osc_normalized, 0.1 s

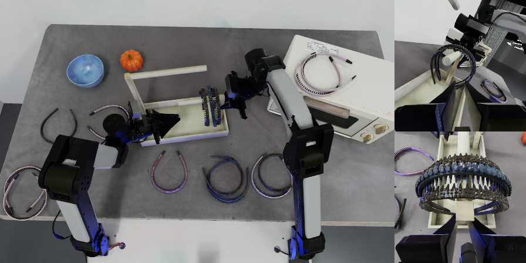R 438 -72 95, -10 64 -76, 99 14 -1, 15. L 377 77 119, 35 -94 -3, -84 -33 42, 14. Camera 4 0 929, 38 1 -93, 1 -100 -1

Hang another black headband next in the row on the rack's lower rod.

[0.000, 0.000, 0.000, 0.000, 0.000, 0.000, 1.00, 0.013, 0.108, -0.004, -0.041, 0.173, 0.123, 0.48]
